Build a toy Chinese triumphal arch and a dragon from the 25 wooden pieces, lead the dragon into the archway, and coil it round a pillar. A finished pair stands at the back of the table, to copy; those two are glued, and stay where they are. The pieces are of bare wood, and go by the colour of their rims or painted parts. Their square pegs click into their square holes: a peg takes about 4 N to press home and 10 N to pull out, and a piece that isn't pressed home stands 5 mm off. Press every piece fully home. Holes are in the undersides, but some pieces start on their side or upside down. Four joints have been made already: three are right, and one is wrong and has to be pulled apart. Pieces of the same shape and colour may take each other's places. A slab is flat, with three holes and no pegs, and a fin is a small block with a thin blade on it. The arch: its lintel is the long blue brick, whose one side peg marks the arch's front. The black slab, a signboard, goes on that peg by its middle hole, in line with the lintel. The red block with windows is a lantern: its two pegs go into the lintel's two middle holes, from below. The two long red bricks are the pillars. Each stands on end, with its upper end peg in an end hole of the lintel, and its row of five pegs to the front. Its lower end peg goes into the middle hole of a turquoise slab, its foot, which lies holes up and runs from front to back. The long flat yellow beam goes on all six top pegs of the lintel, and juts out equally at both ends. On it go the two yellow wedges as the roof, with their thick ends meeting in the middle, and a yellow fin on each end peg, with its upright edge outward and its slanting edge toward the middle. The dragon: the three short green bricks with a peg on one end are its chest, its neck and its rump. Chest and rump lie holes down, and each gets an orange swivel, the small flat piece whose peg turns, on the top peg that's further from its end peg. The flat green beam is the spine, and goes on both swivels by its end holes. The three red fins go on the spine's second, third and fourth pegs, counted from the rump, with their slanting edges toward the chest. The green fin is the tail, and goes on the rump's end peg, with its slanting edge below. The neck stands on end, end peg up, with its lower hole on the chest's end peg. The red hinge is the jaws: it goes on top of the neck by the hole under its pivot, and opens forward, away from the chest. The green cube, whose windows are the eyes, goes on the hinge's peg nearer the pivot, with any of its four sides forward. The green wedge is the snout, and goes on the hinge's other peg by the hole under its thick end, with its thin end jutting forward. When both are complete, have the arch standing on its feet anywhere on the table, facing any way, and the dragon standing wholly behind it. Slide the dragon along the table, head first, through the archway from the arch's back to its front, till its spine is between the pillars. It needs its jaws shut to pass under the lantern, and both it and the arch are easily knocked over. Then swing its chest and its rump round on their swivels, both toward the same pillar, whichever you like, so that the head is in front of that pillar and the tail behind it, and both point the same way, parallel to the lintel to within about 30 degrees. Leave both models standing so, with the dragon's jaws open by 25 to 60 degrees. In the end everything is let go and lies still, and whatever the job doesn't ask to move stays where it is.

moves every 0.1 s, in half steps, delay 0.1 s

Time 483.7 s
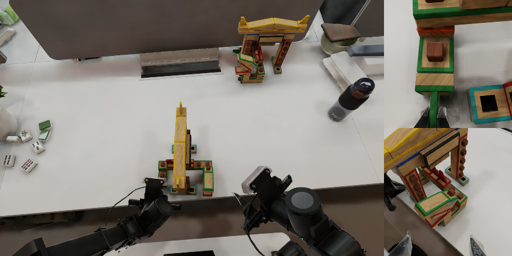C563 R530664292443557559573503569050 L468722304508572569599500489006

R500496504 L492500505502494502495
R499494506 L492500505502494502495
R500494504 L492500505502494502495
R498494504 L492500503502494502495
R498494504 L492500503
R498494504 L492500503
R498494504 L492500503
R498494504 L494500503
R498494504 L494500503502496502523
R498494504 L492500503502496502523
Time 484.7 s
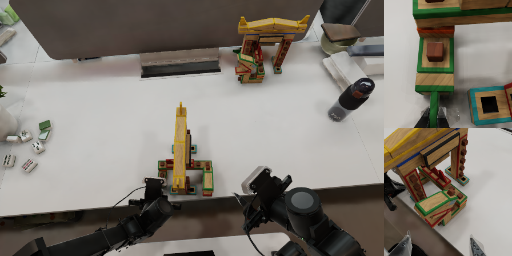C563 R530664292443557559573503569050 L468723304507572569600500490008

R500496504 L496498504502498500516
R500496504 L502496502
R500496504 L504496502
R500496504 L504496502
R500496502 L504496502
R500496502 L503476490
R500496502 L500456478
